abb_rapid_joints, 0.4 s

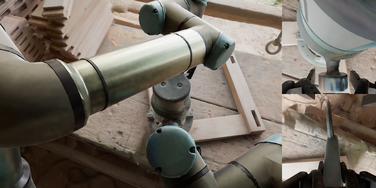R joints 127 -106 136 -132 -102 29, 250 -21 155, 27 -4 -96, -11 99 -7, 35. L joints 47 -63 84 -93 -94 -49, 494 9 138, -29 16 -94, -10 97 20, 70. Camera 71 -1 768, 50 14 -85, 14 -99 -8
T_ROB_R: MoveAbsJ [126.6,-105.8,136.4,-132.4,-101.7,29.0], vmax, fine, tool0;
T_ROB_R: g_MoveTo 34.5;
T_ROB_L: MoveAbsJ [47.3,-63.4,84.2,-92.6,-94.4,-48.5], vmax, fine, tool0;
T_ROB_L: g_MoveTo 70.0;

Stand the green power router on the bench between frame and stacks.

T_ROB_R: MoveAbsJ [126.7,-105.9,136.5,-132.7,-101.8,29.1], vmax, fine, tool0;
T_ROB_R: g_MoveTo 0.4;
T_ROB_L: MoveAbsJ [47.0,-63.4,85.5,-93.9,-93.9,-49.0], vmax, fine, tool0;
T_ROB_L: g_MoveTo 68.1;
